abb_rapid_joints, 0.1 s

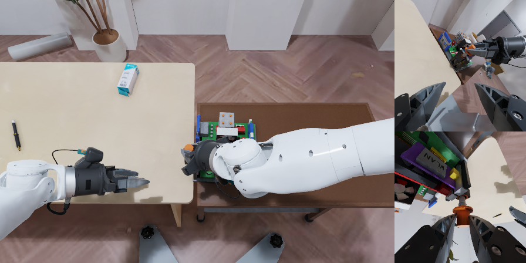R joints 13 -70 -37 -112 -59 -1 33, 423 106 153, 49 51 -71, -69 72 4, 24. L joints 17 0 19 -100 -91 17 -46, 335 241 135, 30 -83 -47, -50 -56 66, 66. Camera 85 64 814, 51 3 -86, 5 -100 0
T_ROB_R: MoveAbsJ [13.0,-69.8,-37.2,-111.6,-59.3,-0.6,32.8], vmax, fine, tool0;
T_ROB_R: g_MoveTo 24.0;
T_ROB_L: MoveAbsJ [17.5,0.3,19.0,-100.4,-90.7,17.5,-46.2], vmax, fine, tool0;
T_ROB_L: g_MoveTo 65.7;

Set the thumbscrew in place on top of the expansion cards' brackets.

T_ROB_R: MoveAbsJ [12.6,-70.0,-37.5,-111.3,-59.6,-0.3,32.7], vmax, fine, tool0;
T_ROB_R: g_MoveTo 0.0;
T_ROB_L: g_MoveTo 66.3;
